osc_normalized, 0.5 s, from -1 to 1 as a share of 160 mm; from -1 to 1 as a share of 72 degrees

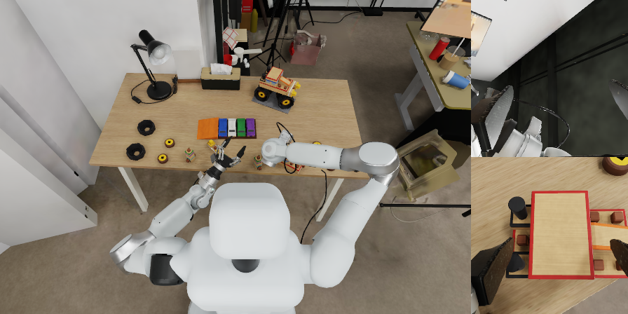R 579 -201 100, 52 -31 -79, -52 -86 0, 87. L 530 25 226, 63 -59 50, 3 66 75, 84. Camera -171 20 1177, 55 2 -84, 2 -100 -1

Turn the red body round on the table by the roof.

[0.069, -0.046, -0.110, 0.000, 0.000, 0.000, 0.00, 0.000, 0.000, 0.000, 0.000, 0.000, 0.000, -0.67]
